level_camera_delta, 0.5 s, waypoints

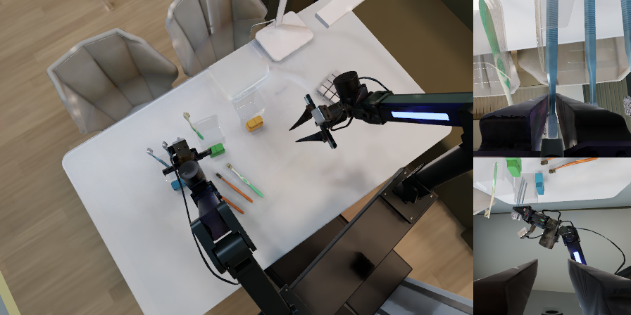R 173 743 229, -87 30 -39, 41 -1 -91, 36. L -193 886 229, -44 43 79, -89 -9 -45, 6. Camera 1032, 0 98 21, 100 0 0

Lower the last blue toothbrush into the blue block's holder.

R500500500500500500501 L498500499500499501494
